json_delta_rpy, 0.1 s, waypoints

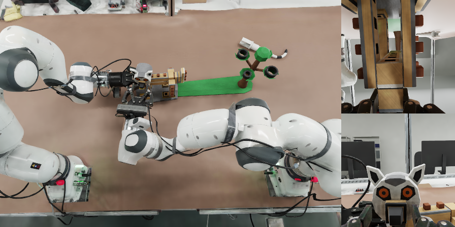R 351 158 203, 99 -11 -1, -11 -99 0, 58. L 422 145 156, 6 -100 -2, 100 6 1, 32. Camera -94 18 1032, 35 1 -94, -1 -100 -1

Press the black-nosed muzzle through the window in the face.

{"right": {"position": {"x": 1.4, "y": -3.7, "z": -3.7}, "rotation": {"roll": 0.0, "pitch": 0.0, "yaw": 0.6}}, "left": {"position": {"x": 2.6, "y": 0.9, "z": 0.2}, "rotation": {"roll": 0.0, "pitch": 0.2, "yaw": 0.0}, "grip": 0.01}}
